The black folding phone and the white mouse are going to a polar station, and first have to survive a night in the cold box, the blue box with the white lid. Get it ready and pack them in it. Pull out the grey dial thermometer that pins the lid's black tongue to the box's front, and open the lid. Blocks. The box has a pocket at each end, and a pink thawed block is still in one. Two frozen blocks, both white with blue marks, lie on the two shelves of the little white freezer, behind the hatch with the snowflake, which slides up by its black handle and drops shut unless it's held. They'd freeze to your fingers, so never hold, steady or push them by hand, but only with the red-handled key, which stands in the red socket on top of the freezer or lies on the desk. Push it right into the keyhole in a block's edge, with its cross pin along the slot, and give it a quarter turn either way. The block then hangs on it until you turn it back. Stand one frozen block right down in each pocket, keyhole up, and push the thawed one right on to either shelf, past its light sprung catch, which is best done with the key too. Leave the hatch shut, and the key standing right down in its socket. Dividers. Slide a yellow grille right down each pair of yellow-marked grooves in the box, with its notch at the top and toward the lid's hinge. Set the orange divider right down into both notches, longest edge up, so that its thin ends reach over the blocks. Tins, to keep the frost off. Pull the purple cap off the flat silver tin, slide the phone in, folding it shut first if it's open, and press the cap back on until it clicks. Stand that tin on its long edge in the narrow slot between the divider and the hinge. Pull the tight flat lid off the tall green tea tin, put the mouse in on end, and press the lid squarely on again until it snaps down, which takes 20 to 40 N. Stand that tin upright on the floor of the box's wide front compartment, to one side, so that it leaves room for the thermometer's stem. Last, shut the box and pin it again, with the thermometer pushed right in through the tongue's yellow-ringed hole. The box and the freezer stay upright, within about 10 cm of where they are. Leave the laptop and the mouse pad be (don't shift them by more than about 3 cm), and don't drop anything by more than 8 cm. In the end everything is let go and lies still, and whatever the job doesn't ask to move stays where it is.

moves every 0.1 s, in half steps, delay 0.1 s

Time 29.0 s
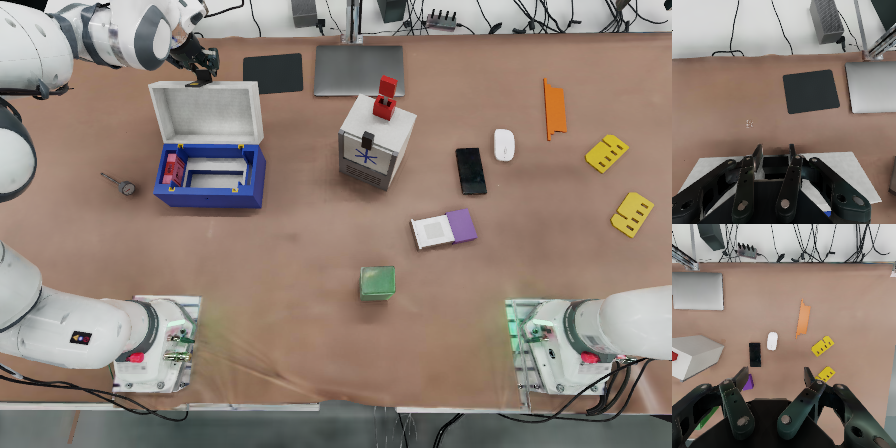C572 R642625393499600500600501501085e639567273 L404688419501597525600500497049e385577295

L494492495500498500506
L497482499
L500480500
L502482499
L502484499
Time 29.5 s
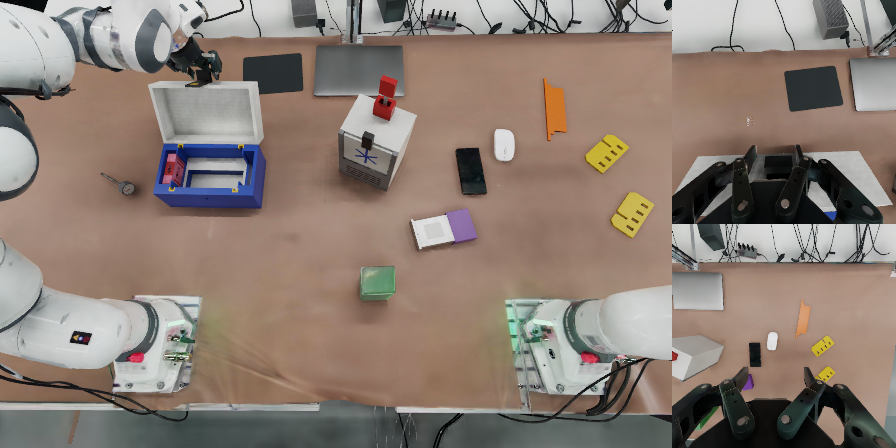C572 R642625393499600500600501501085e639567273 L403689419501597524600500498062e385577296

L503490497
L503498495
L501502496
L501504497
L499504498
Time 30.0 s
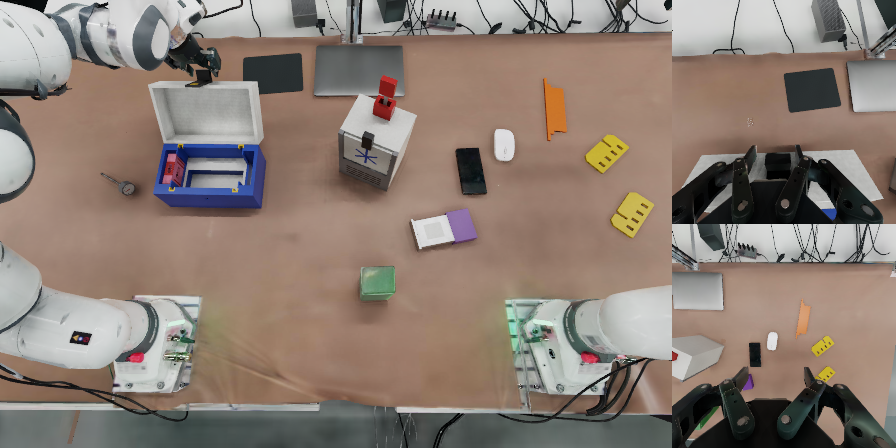C572 R642625393499600500600501501085e639567273 L404687419501597525600500498062e384577295

L499504498
hold
hold
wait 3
R474508489500508500500 L501478496
R447518477500516500500 L501456491
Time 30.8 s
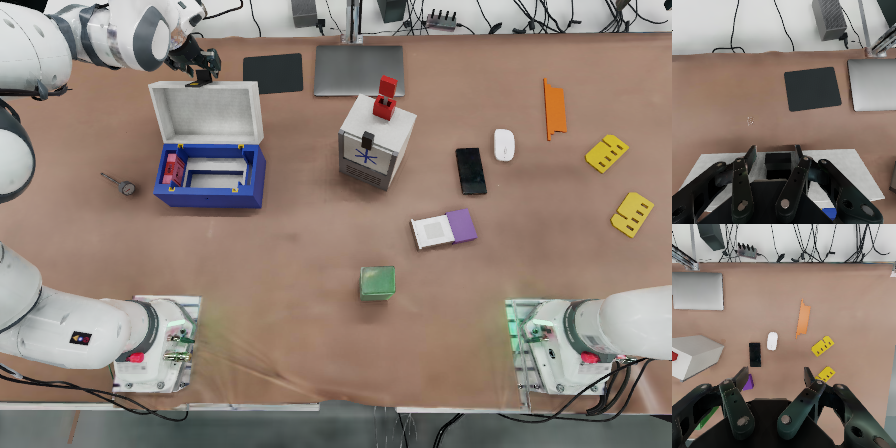C572 R642625393499600500600501500085e639567273 L404688418501597524600500498062e384577294

R422526465500522500500 L500436485
R431522465502518499500 L499442484
R430520457502518499500 L516442478500502500500
R433520452502520499500 L534446475498504501500
R427522447502524499500 L548446473498506501500
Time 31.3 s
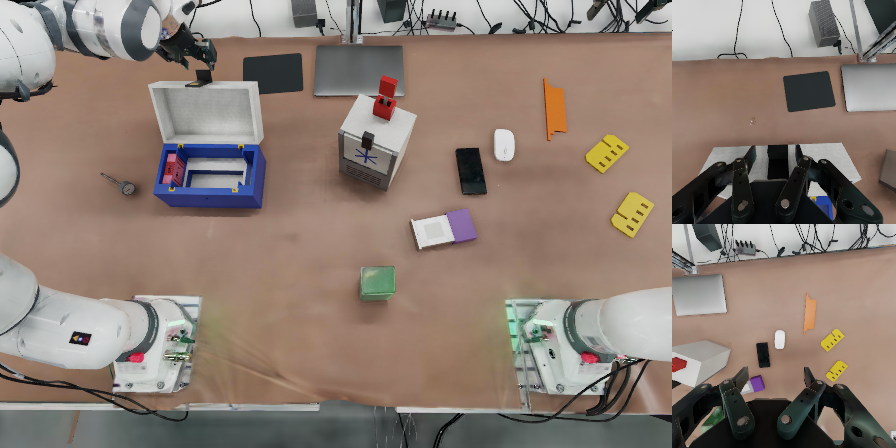C572 R630630391498600499600502490085e637566271 L405679417501597525600499497062e384574290

R442518453502520499500 L543458476
R439520452502518499500 L554464479500508500500
R435520451502518499500 L564470478498510501500
R425524448502520499500 L578472476498510501500
R440520454502516499500 L566476482498508501500
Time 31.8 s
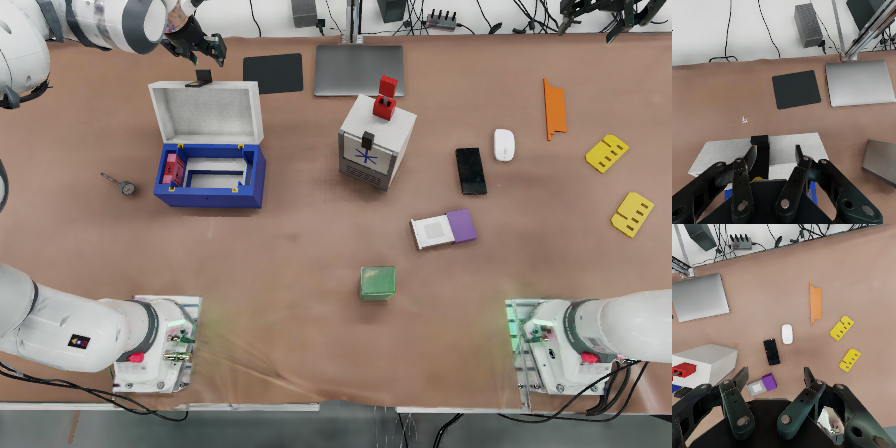C572 R617634384499600498598501479085e635565266 L415671412503597524600499492062e385572285

R437520452502516499500 L566472484498508501500
R437522451501516497500 L569470485498508501500
R428526449501518497500 L577466485498508501500
R442520455502516499500 L564472489501506502500
R442522455502514499500 L567470488501506502500
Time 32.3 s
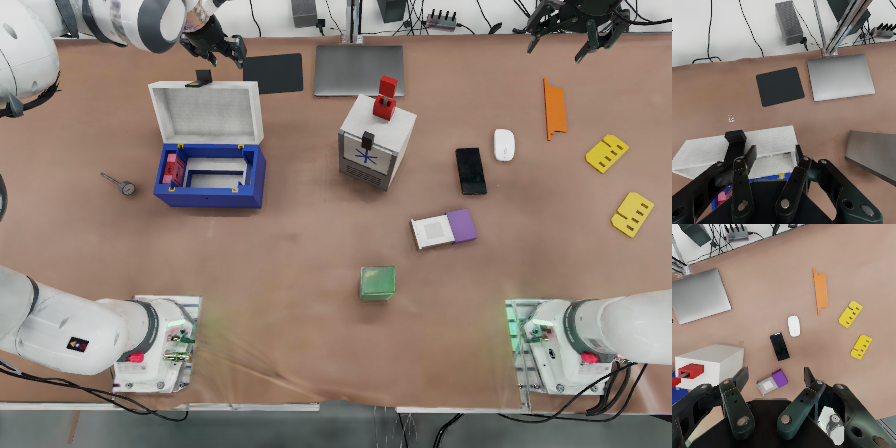C572 R603639378500600497595500470085e634565263 L429668407506597523599497486062e387571283

R441522451504514499500 L569470485501506502500
R432526448504516499500 L576468483499508504500
R442520453504512499500 L561472487499506504500
R441522451504512499500 L561472487501504504500
R439522452504512499500 L564470489502504506500
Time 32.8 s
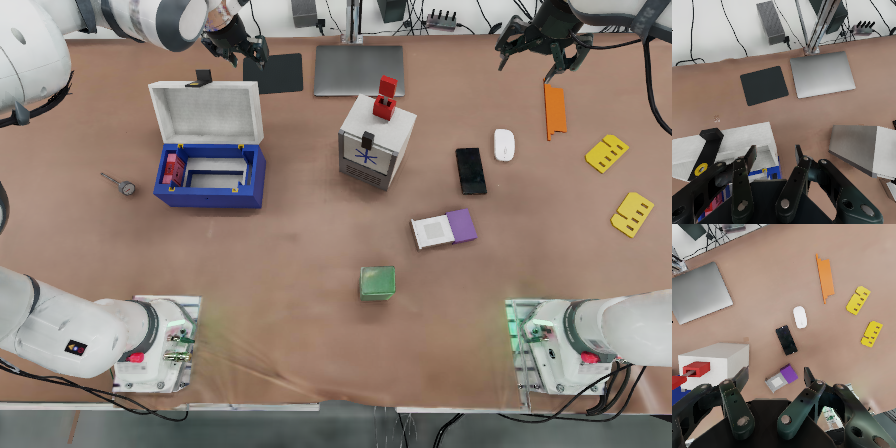C572 R591644372501600497593498463085e632564261 L443664402508597521598496482062e389571282

R432526450504512501500 L571468484502504506500
R445520456504508501500 L558472490502504506500
R444520455504508501500 L562472489502504506500
R441520451503506501500 L564472491502504506500
R432522448503506503500 L574470488504504505500
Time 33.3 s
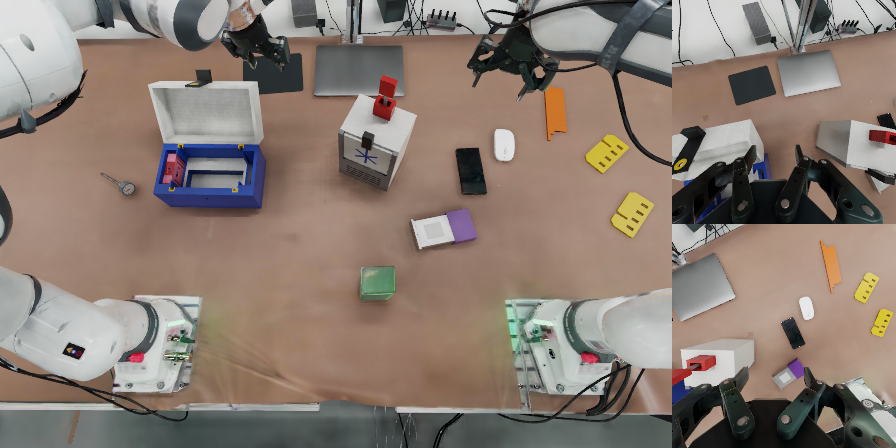C572 R578649365501600498591498459085e631564260 L457659396509597521598495479062e391571281

R442518455503506503500 L560476496504504505500
R465510467503506503500 L564476497504504505500
R487502479503506503500 L566476498504504505500
R500498487 L579472497504504505500
R503496489 L566478503504504505500
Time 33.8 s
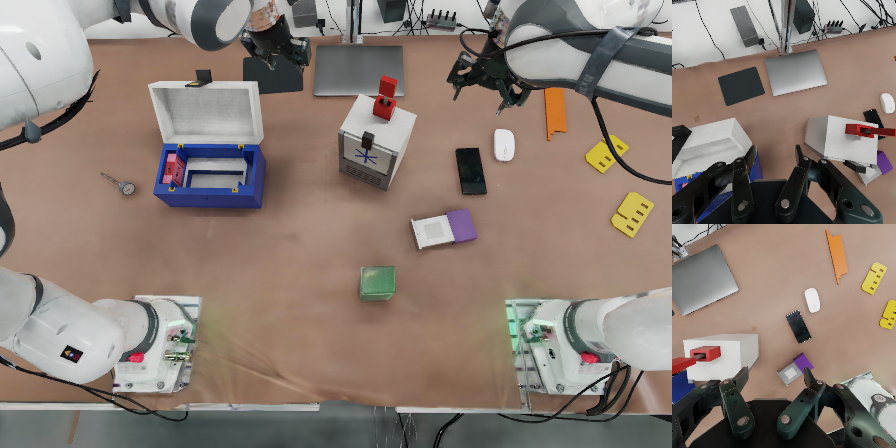C572 R569652360502600499591498458085e630564259 L468655391510597521597495476062e393571280

R503496489 L570478503504504505500
R503496489 L573478505504504505500
R503496489 L583474504504506505500
R503496491 L569480508504504505500
R504498492 L571478507504506505500
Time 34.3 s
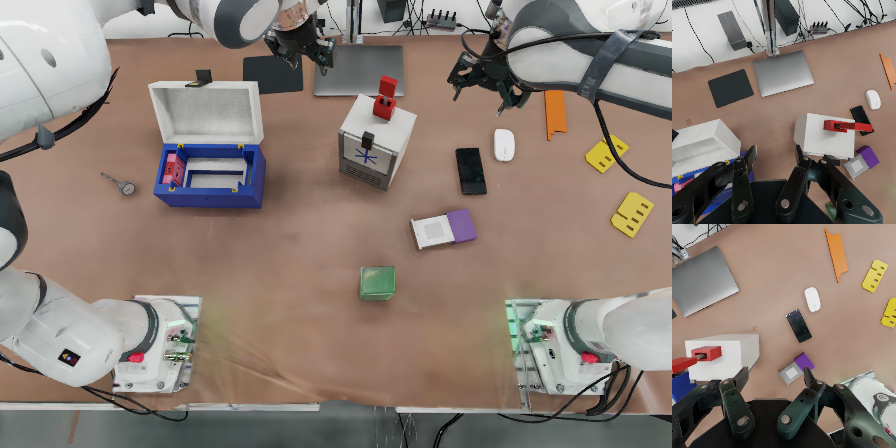C572 R569652360501600499590499456085e630564258 L483650385510597521596496472062e397572280

R501498497 L575478506506506505500
L585472503505508503500
L569478508505506503500
R499502504 L571476507505506503500
R499502504 L576476508506506505500
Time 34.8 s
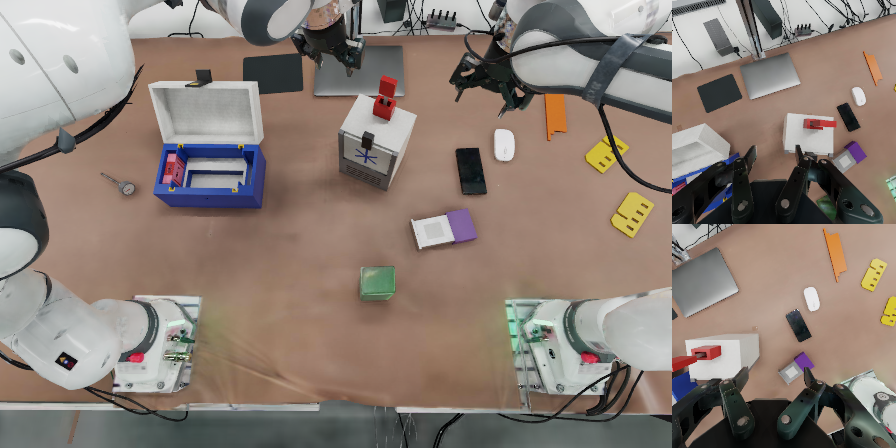C572 R570651359500600500590500456085e631564256 L496645381512597522594496467062e402575282

R497502503 L585472503508508504500
R497502503 L571478507507506502500
R497502503 L575478506507506502500
R497502503 L575478506507508502500
R497502503 L579476505508508504500
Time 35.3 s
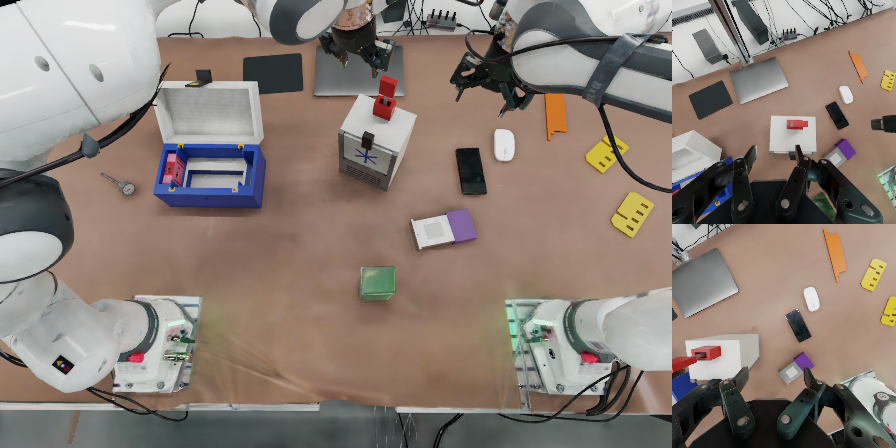C572 R570651359500600500590500456085e631564256 L509641376513596523592497461062e408578284

R497502503 L571480507505506503500
R497502503 L558502518505504503500
R497502503 L540520529
R497502503 L528532535
R497502503 L521532535
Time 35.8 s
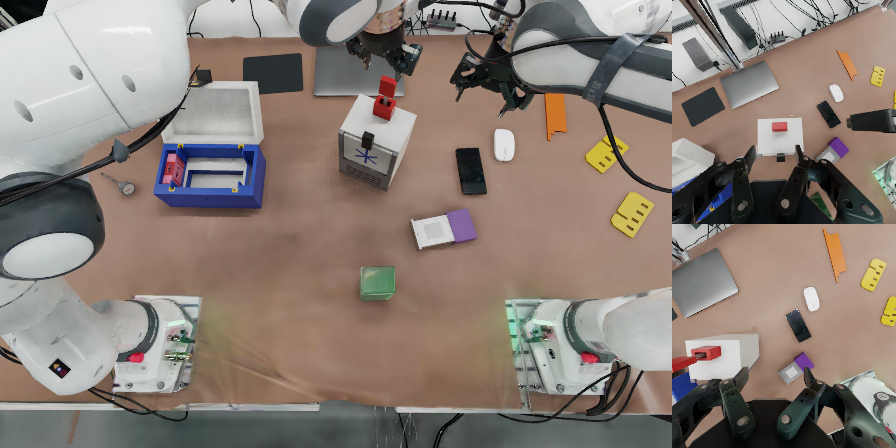C572 R570651359500600500590500456085e631564256 L520640373513596524590499456062e413582286

R497502503 L521524535
L523518533506500498500
L523514533506500498500
L520514531506500498500
L520514531506500500500
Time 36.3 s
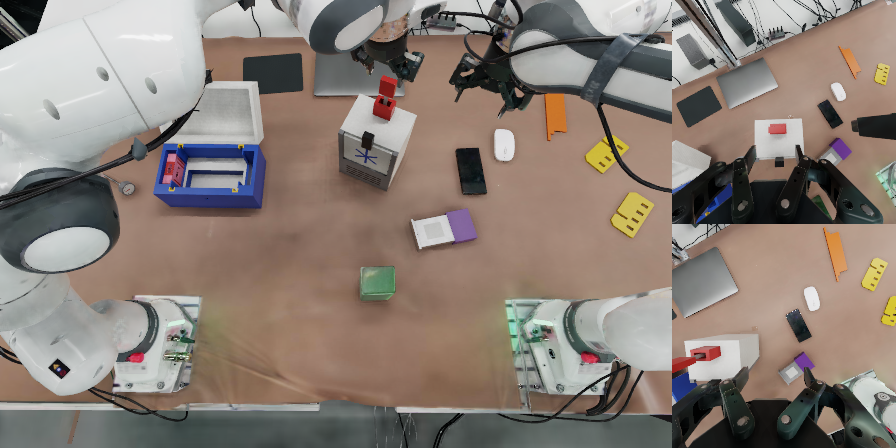C572 R570652359500600500590500456085e630564256 L521645374512597523590499456062e415584288

L520512531508500500500
L518506530508500498500
L515502529506498498500
L511500528506498498500
L511500528506498498500
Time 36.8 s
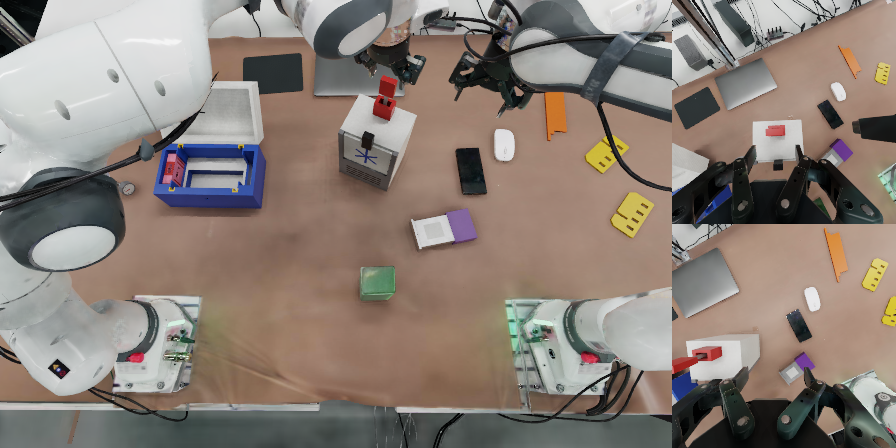C572 R570652359500600500590500456085e630564257 L523647375512596523589500455062e416585289

L511500528506498498500
L510500524
L507502517
L504500511
L500500506
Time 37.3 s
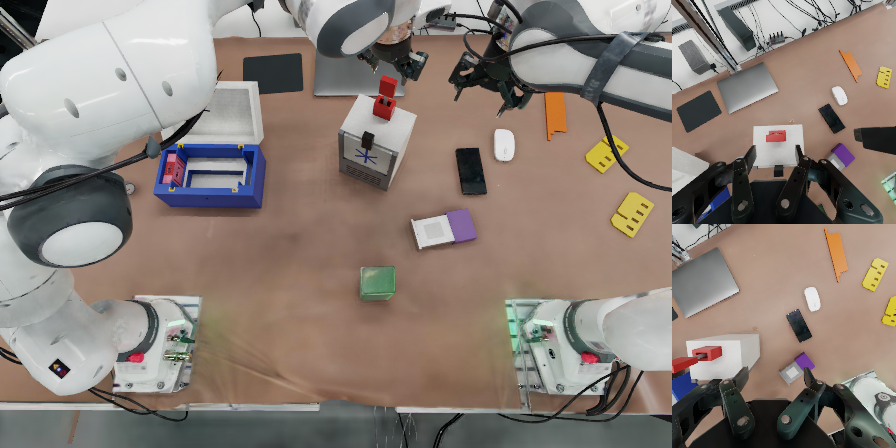C572 R570652359500600500590500456085e630564257 L524647378512596526590500456062e417587290

hold
L499498496
L498498494
L498498494
L497500497
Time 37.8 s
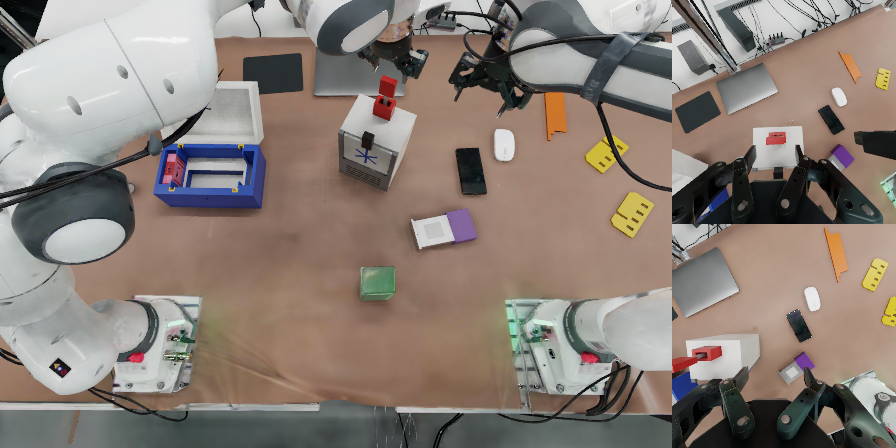C572 R570652359500600500590500456085e630564257 L524647378513596526590500456062e417588291

L495500497
L495500497
L495500497
L495500497
L495520506
L497538509
L497540511
L498548513
L500546515
L500536513
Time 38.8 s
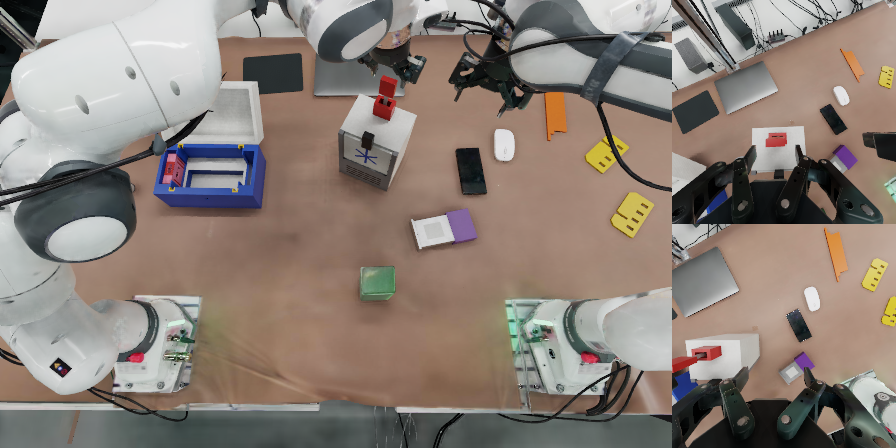C572 R570652359500600500590500456085e630564257 L524651379513596526590500456062e418588292

L502534512
L502530512
L502528512
L501522510
L501522510
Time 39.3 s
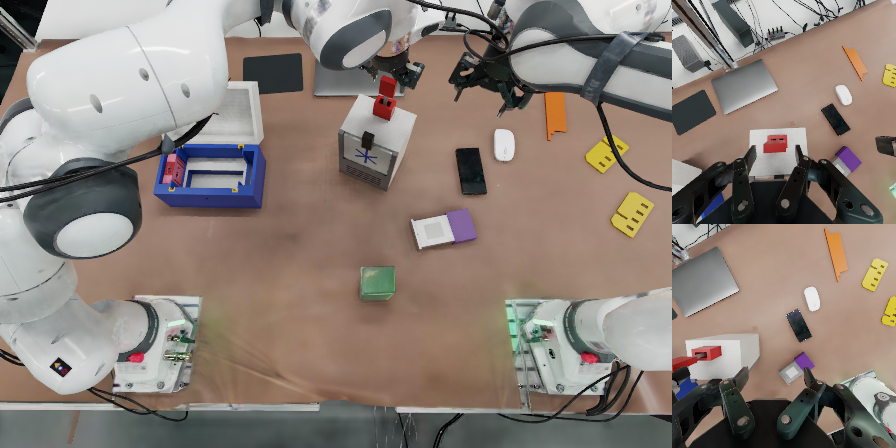C572 R570652359500600500590500456085e630564257 L525656380513596525590500456062e418589293

L499522511
L500524513
L500524513
L499520511
L500514508
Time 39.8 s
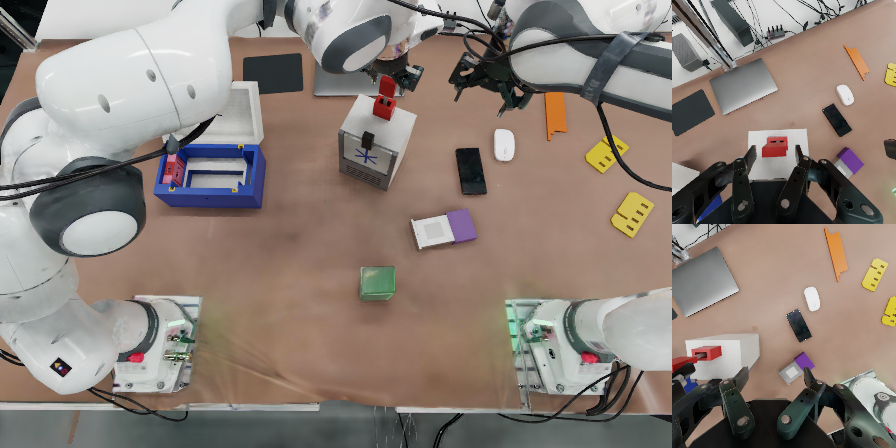C572 R570652359500600500590500456085e630564257 L525659381513596525590500456062e419590293

L500510506
L498508507
L498508507
L498508507
L500508506
L501506504
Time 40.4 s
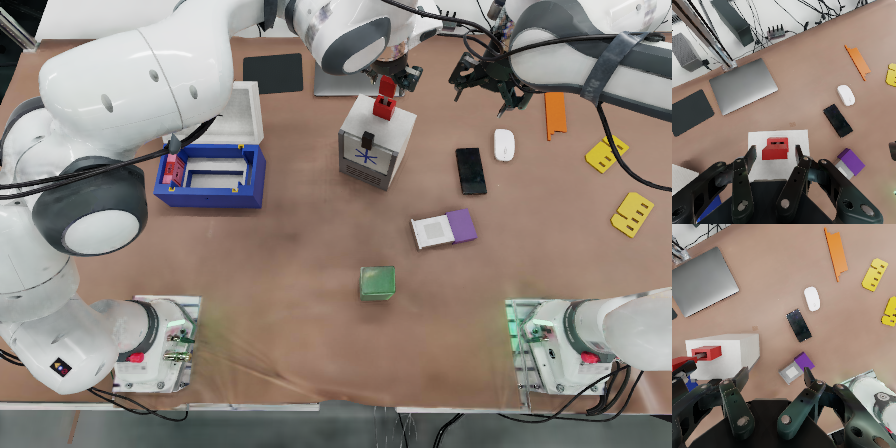C572 R570652359500600500590500456085e630564257 L525660382513596526590500456062e419590294

L501504502
hold
hold
hold
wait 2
L501498497500500500460
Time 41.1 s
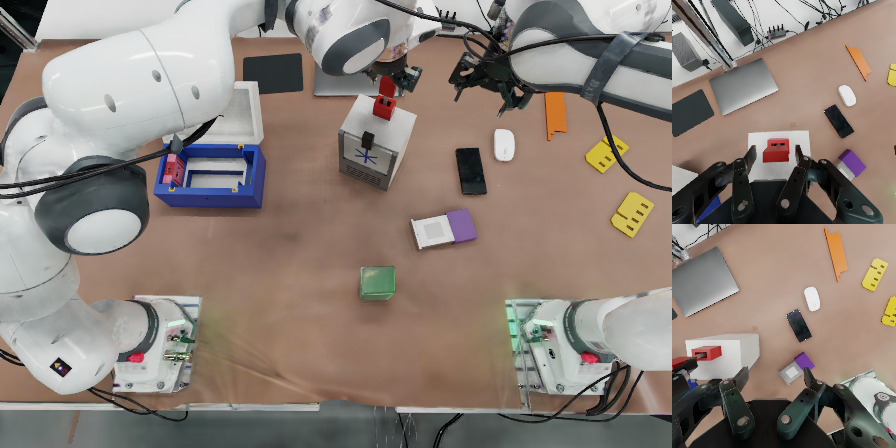C572 R570652359500600500590500456085e630564257 L525661382513596526590500456062e419591294

L499498498500500500460
L500498500500500500460
L500498500500500500460
L500498500500500500463
L500498500500500500463
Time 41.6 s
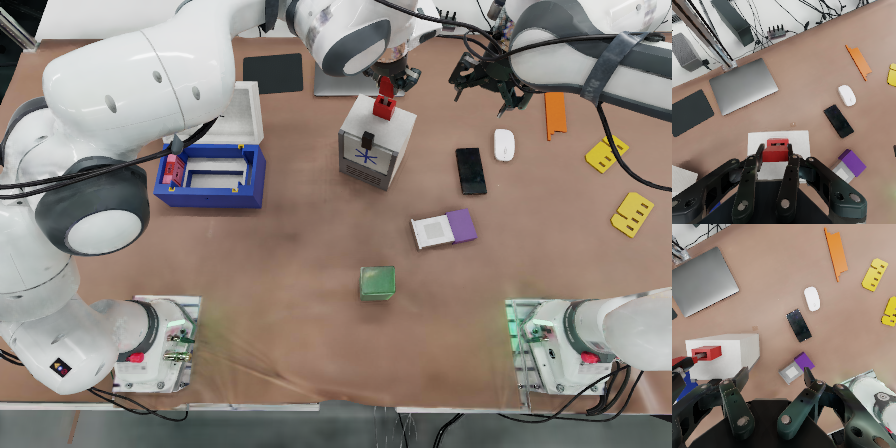C572 R570652359500600500590500456085e630564257 L525661382513596526590500456036e419591294

L500498500500500500463
hold
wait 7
R500500500500500500470 L500468500
R500500500500500500470 L500438500
R500500500500500500471 L497424499
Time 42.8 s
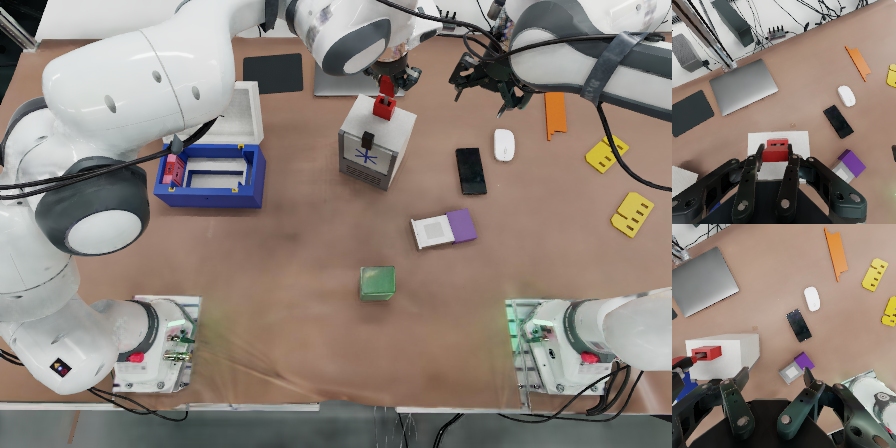C572 R570652359500600500590500456077e630564257 L525659382513596526590500456036e419591294

R500500500500500500486 L497408497
L497404497
L499410496
L486434488508512512490
L474458483517522522490
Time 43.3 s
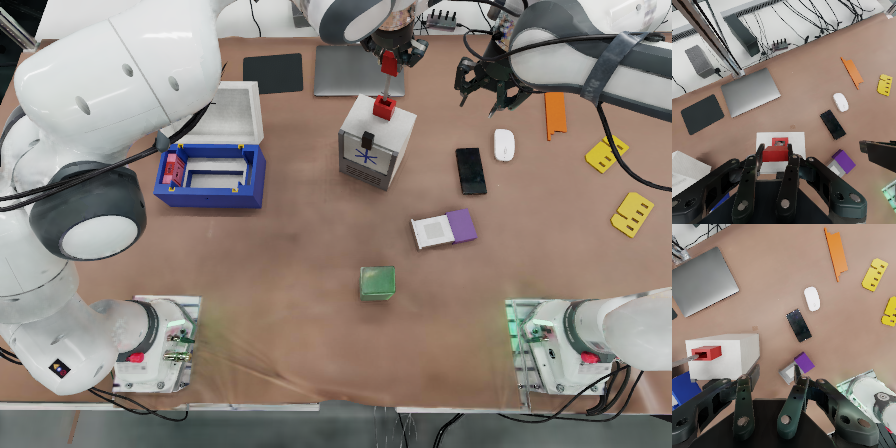C572 R570652359500600500590500456055e630564257 L525644382513595528591500458036e419590292

R504470501503500501500 L466480479523524526490
R507440502505500503500 L461494474522524529490
R511412501508500504500 L454500474521524527490
R514420498508500504500 L459502481515518521490
R517414493509500503500 L459502483514518519490
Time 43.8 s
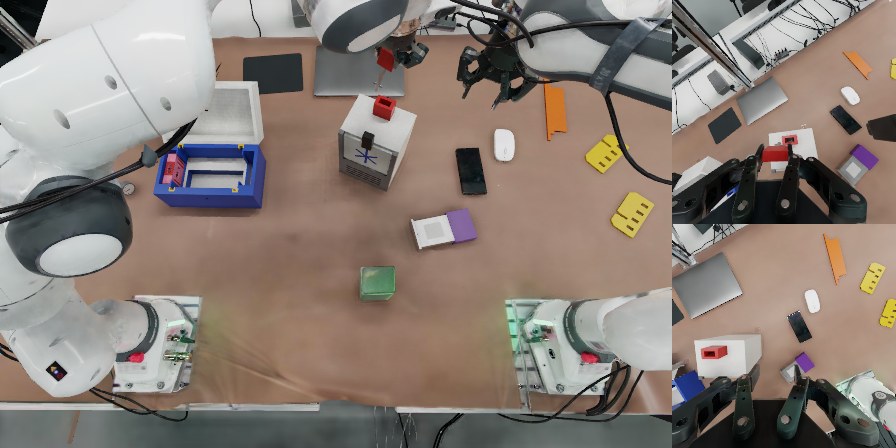C572 R569645360499600501590501456055e631564256 L521637380504592540584519449036e418586287

R518412490510502505500 L459502483517520520490
R520404490510502505500 L459502483519522521490
R518422490508502506500 L465502482516520518490
R516420491506502506500 L466502479516520518490
R516416491507502508500 L464500480517522520490
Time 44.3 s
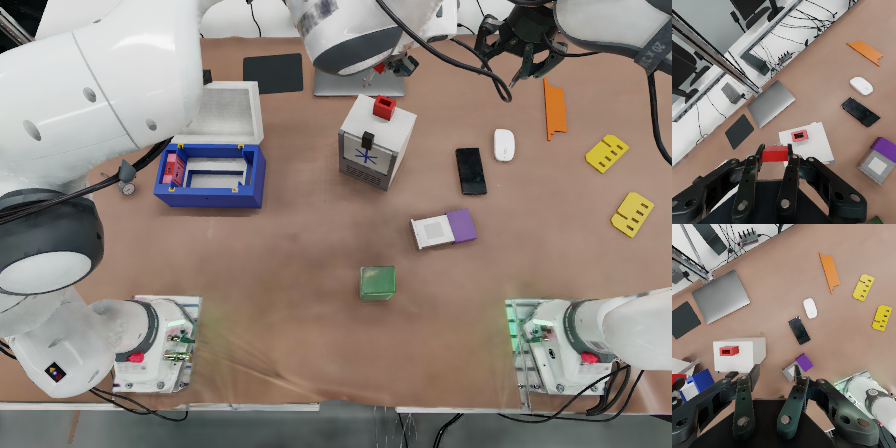C572 R571631361498600506590504456055e632564251 L517637378499587549577532445036e415581283

R515406493509500508500 L462502480520524523490
R512424492507500508500 L467502481514520519490
R509420487507500508500 L468504478514520519490
R506416486507500508500 L467502481515522521490
R504406484509500510500 L466502479518524524490
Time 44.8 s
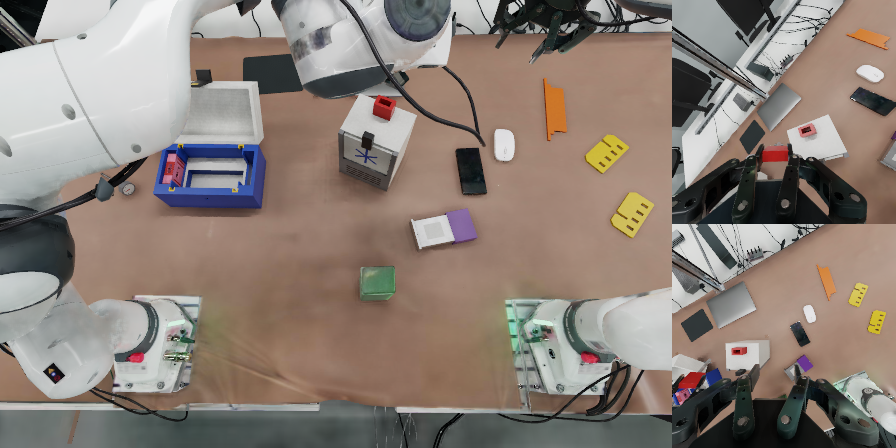C572 R574615361496599512589509456055e633564248 L513636376495581559567546442036e411577278

R504422486507500508500 L471502482514520519490
R500420481509500510500 L471502480514520519490
R498418480509500510500 L471500480515522521490
R495408476511500509500 L468502478518524524490
R495426476509500508500 L473502479512520519490
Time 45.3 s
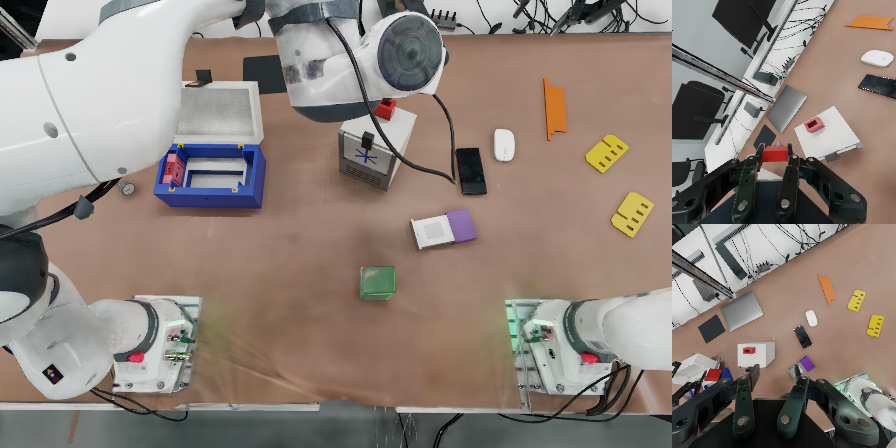C572 R574600360494598518589514456055e633564246 L510635374494573568555559441036e408574274

R492424473511500507500 L474504477513520521490
R487420473511500507500 L473502479513522523490
R482412470513500509500 L473502479516524524490
R483428472511500507500 L477502480512520519490
R477428467511500507500 L476502478511520522490
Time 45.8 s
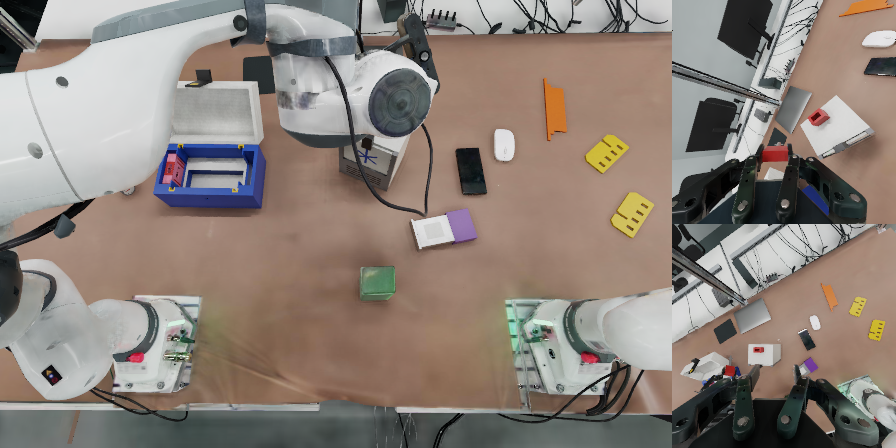C572 R572585358491596525589519459055e634564244 L507635371493565575541571443036e405571270

R470428465513502507500 L476502476512522524490
R465420461513502507500 L476502476514524525490
R470436465510504505500 L478502477510520520490
R465440463512504505500 L478504475511522522490
R457442461512502505500 L478502475512524524490
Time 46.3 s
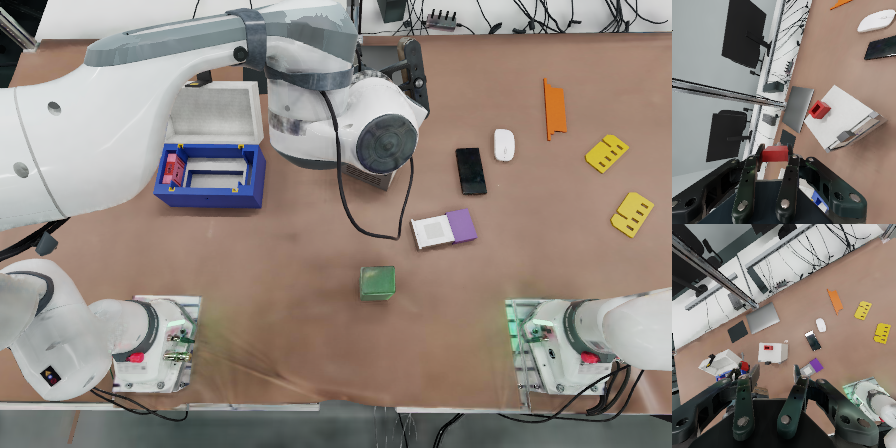C572 R567571353487594531589525462055e633564243 L505635368494558581527579445036e402570267

R448440455514502504500 L479502473513526527490
R459452462511504501500 L480502475511520522490
R450462461509504501500 L481502472509520522490
R440470462509504501500 L483502472512522524490
R427474460509502501500 L482502470513524527490
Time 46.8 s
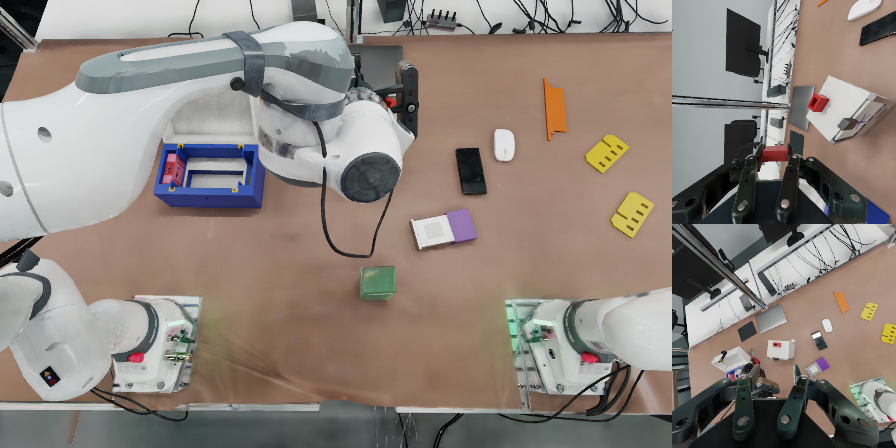C572 R558562345485592537589529465055e632564243 L503635366497551586512585449036e399568264

R439482471506502500500 L483504474509520522490
R433498475503500501500 L485504471510522524490
R427512481498500501500 L486504469510524526490
R414524480496500501500 L486504467511526528490
R429520486 L486504469507520523490
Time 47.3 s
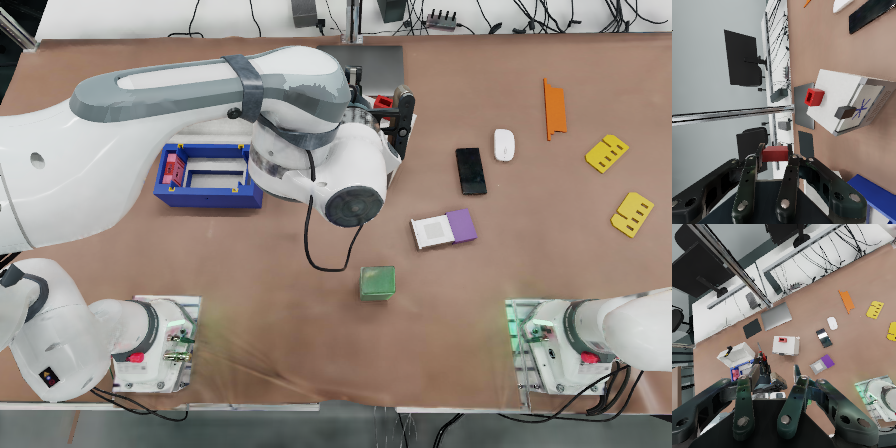C572 R548561338484591539590530467055e630564243 L502636363501546589497589454036e397567261

R430532490494502502500 L488504468507520523490
R432542496494502500500 L489502466510522524490
R425556496492500500500 L489504464511526528490
R437546499 L488504468508520525490
R444554507494502500500 L487506466508520525490
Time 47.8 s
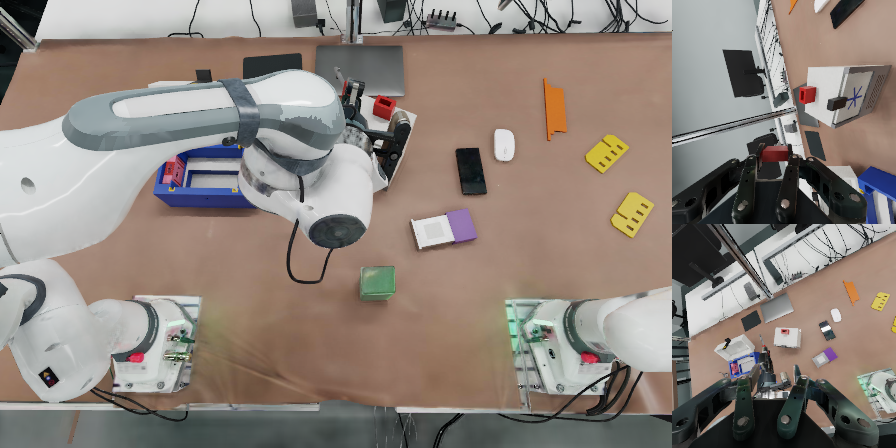C572 R535569335485593534591526468055e627564248 L502637358507541591479590461036e394566259

R448564514494504500500 L491504465508522525490
R447578518493504498500 L492506461511526528490
R455566516 L492506467509522522490
R457572516496502499500 L491508463507522523490
R457576516496502499500 L492508461508522525490
